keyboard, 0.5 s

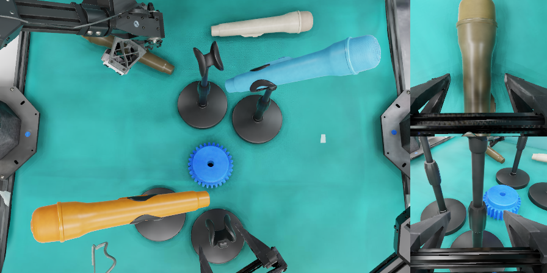R 24 671 -53, -49 28 83, 86 0 51, 69. L -199 776 373, -50 83 24, 43 0 90, 70. Camera 798, -1 98 20, 100 1 0

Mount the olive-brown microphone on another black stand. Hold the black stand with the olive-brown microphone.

R> x69 L> a1 w1 x70
